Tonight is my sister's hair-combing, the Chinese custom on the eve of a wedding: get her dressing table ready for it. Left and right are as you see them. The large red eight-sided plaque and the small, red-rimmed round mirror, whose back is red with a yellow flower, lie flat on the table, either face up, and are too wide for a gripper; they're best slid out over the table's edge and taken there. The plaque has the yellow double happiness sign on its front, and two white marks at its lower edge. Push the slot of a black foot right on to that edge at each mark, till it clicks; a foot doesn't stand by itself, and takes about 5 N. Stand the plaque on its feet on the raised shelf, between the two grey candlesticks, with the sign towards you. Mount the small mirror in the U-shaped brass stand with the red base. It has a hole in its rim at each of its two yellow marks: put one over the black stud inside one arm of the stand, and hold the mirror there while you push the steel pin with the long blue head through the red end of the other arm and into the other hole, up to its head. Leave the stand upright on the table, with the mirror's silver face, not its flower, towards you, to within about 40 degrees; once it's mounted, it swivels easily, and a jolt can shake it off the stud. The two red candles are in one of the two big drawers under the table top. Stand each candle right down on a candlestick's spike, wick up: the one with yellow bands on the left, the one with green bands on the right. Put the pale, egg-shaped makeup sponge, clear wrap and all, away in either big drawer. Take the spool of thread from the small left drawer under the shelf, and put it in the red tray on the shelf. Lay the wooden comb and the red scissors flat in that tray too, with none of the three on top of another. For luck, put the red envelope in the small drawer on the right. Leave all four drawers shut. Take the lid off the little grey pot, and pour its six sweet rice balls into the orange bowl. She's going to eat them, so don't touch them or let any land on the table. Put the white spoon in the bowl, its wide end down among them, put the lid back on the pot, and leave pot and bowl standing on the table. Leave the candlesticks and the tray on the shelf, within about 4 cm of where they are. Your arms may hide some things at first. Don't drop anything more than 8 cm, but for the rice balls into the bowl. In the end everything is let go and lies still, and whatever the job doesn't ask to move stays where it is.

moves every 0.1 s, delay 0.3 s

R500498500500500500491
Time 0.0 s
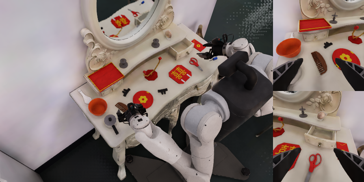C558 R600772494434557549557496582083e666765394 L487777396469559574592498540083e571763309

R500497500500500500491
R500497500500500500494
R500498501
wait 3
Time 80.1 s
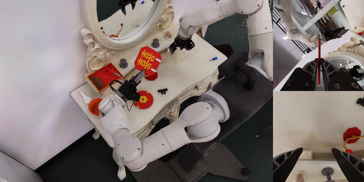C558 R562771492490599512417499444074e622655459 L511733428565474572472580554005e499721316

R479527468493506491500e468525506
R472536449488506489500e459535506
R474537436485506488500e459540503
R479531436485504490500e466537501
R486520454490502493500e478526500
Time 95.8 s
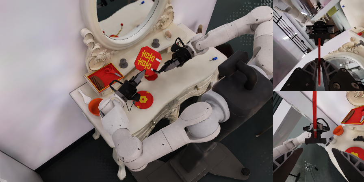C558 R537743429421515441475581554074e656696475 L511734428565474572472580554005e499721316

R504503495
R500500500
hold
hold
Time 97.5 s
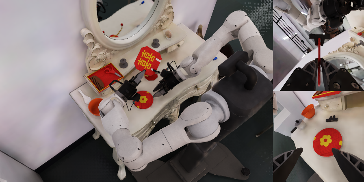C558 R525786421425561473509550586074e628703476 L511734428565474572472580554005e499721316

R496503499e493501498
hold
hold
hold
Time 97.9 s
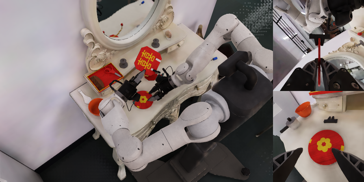C558 R520790420425564482513540591074e618705474 L511734428565474572472580554005e499721316

hold
R496502503502501499500e495501498
R486508510507504499500e485505494
R473512516512508498500e474512489
R463513518515511498500e465519482
R457509517516513499500e460522476
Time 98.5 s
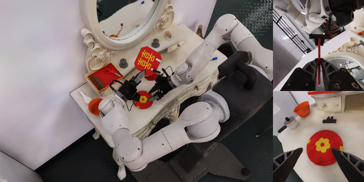C558 R518792421426565486514537592074e615706472 L511734428565474572472580554005e499721316

R458505514516515499500e460523471
R463500509514516499500e463522468
R472496503511515499500e469520469
R481495500508513499500e477515474
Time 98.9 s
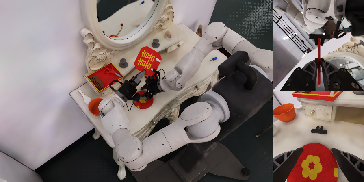C558 R504796429427567514531515594074e602712465 L511734428565474572472580554005e499721316

R489497498504508500500e486510483
R496499498501503500500e495504493
hold
hold
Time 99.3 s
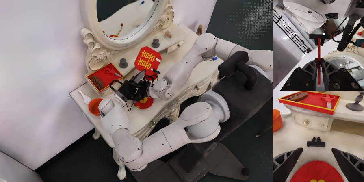C558 R494795431433564537549500587074e591719454 L511734428565474572472580554005e499721316

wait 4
R497504502
R494507504
R493507505
R494507505
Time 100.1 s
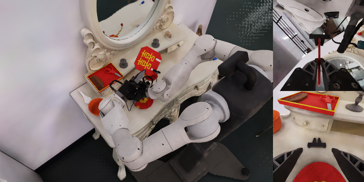C558 R493795431434564539550500586074e590720452 L511734428565474572472580554005e499721316

R495507504
R496507504
R496506504
R497505504
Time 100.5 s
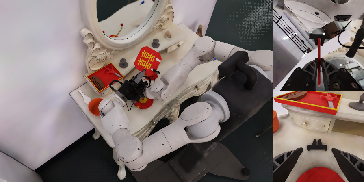C558 R490797433434564539551500586074e589721451 L511734428565474572472580554005e499721316

R497505503
R497505502
R498503502
R499503502
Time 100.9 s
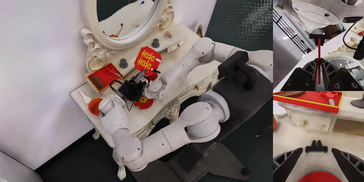C558 R488799434434564539551500586074e588722450 L511734428565474572472580554005e499721316

R498503502
R497504502
R497504502
R497504502
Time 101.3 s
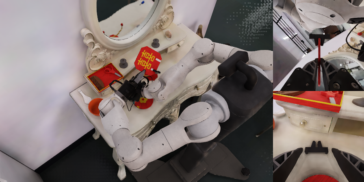C558 R488800434434564539551500586074e588723449 L511734428565474572472580554005e499721316

R497504502
R498504503
R498505503
R498504502
